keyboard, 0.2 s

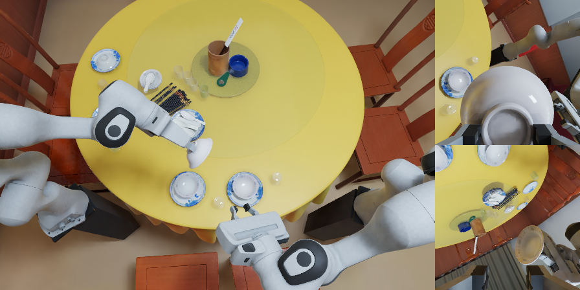R 58 805 138, -39 30 87, -86 -45 -23, 33. L -98 792 330, 72 59 -36, 40 -78 -49, 43. Camera 1264, -1 92 39, 100 1 0

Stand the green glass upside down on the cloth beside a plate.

R> a8 f16 w4 q2 l4 z3 L> a20 f12 w15 k1 q4 j3 x13
